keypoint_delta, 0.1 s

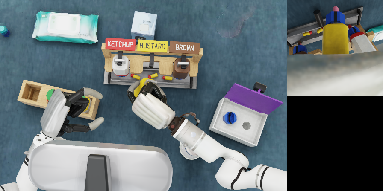R 12 960 204, -12 76 64, -94 -30 17, 44, tips -19 92 124, -34 134 146, -32 81 87, -42 81 67, -56 83 55. L -105 827 121, 100 5 5, -2 -51 86, 47, tips -3 90 126, 12 135 147, 18 80 84, 35 78 77, 50 82 63. Camera 1124, 0 98 18, 100 0 0

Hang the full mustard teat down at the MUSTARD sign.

R493510493476470527557500510t500500500i500500500 L500500500500497506500504494t500500499i500499500
